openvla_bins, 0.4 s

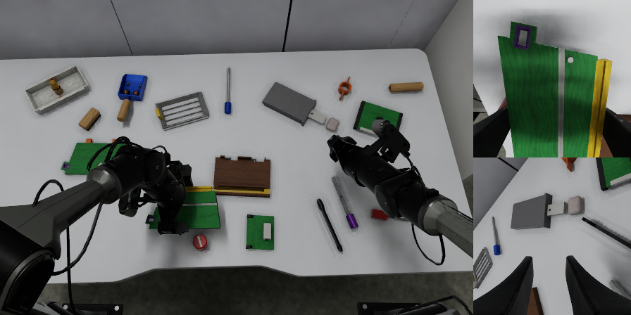R 218 -24 809, -21 -43 88, 71 55 44, 31. L -112 105 815, 22 41 88, 5 -91 41, 91. Camera 853, -1 -40 -92

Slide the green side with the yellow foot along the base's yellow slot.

99 126 117 151 113 105 77 160 96 127 141 151 110 126
